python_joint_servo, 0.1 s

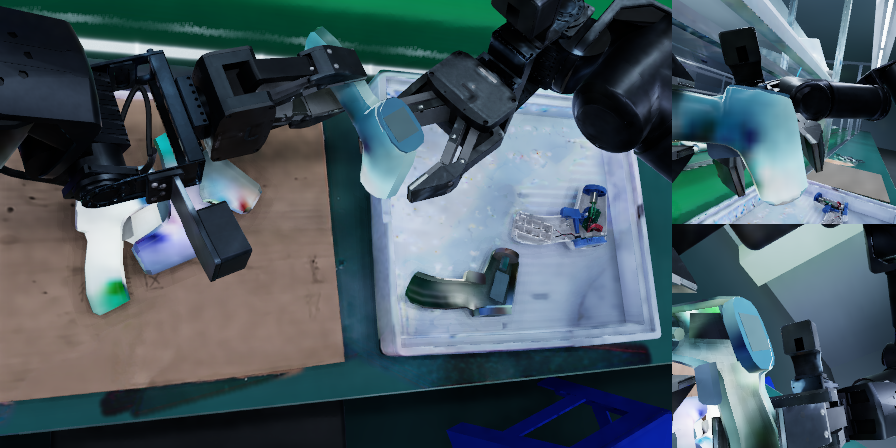R joints -41 -45 62 -96 -49 19 80, 306 -45 201, -58 79 -19, 78 48 -41, 60. L joints 109 123 68 -112 -25 -12 29, 371 11 228, 28 -96 0, -16 -5 -99, 42. Camera 154 201 697, 18 -35 -92, -7 -94 34
right.servo_j([-0.715, -0.782, 1.078, -1.676, -0.855, 0.324, 1.391])
right.gripper.move(0.060)
left.servo_j([1.910, 2.140, 1.182, -1.951, -0.430, -0.212, 0.509])
left.gripper.move(0.042)

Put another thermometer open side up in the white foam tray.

right.servo_j([-0.709, -0.778, 1.083, -1.687, -0.855, 0.329, 1.381])
right.gripper.move(0.055)
left.gripper.move(0.000)
